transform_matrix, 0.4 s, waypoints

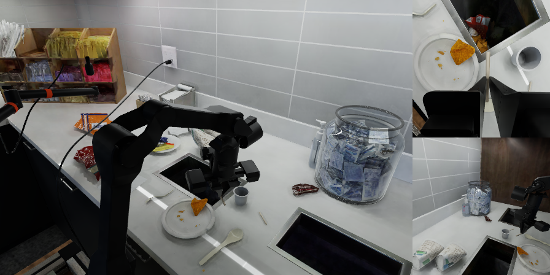R 355 25 84, 9 18 -98, 88 -47 -1, 3. Camera -63 -350 567, 61 63 -48, 71 -70 -1
matrix: 0.459 0.884 0.089 0.355 0.865 -0.468 0.183 0.025 0.203 -0.008 -0.979 0.084; gripper: 0.003

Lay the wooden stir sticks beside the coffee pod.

matrix: 0.479 0.872 0.101 0.429 0.854 -0.490 0.176 -0.068 0.203 0.002 -0.979 0.062; gripper: 0.000
